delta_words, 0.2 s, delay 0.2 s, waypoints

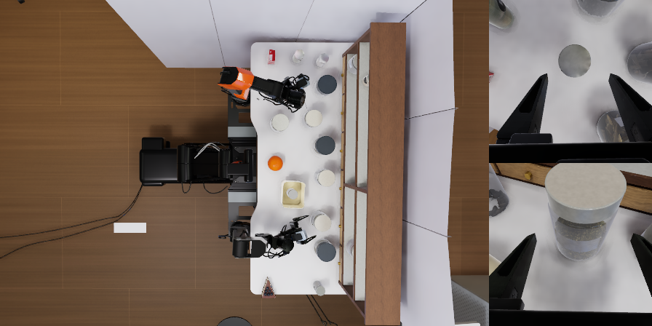R 313 1913 -339, 88 35 32, 34 -1 -94, 92. L 235 1863 274, 44 86 24, 49 -1 -87, 65. Camera 2001, 1 100 -3, 100 -1 0

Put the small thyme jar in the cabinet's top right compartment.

R right 6 down 6 away 1 tipnear 1 open 1 L right 2 down 8 away 2 tipaway 0 open 1
